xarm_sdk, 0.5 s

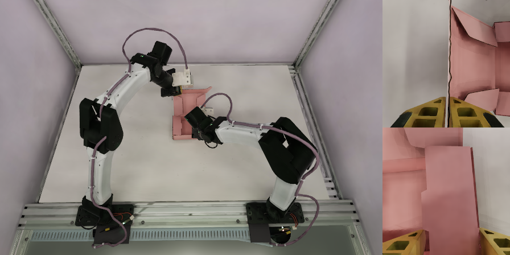R 329 -59 38, 53 5 -85, -2 -100 -7, 43. L 458 38 149, 22 -48 -85, -97 -4 -23, 1. Camera -112 -3 852, 49 -1 -87, -1 -100 0
right.set_servo_cartesian([329.3, -58.7, 38.5, -175.5, -31.6, -3.6])
right.set_gripper_position(397)
left.set_servo_cartesian([457.5, 38.2, 149.3, -164.8, -28.3, -95.0])
left.set_gripper_position(7)

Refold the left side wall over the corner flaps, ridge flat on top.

right.set_servo_cartesian([336.4, -39.7, 44.2, -171.1, -33.4, -4.4])
right.set_gripper_position(381)
left.set_servo_cartesian([468.1, 37.1, 143.4, -165.9, -28.8, -95.6])
left.set_gripper_position(0)
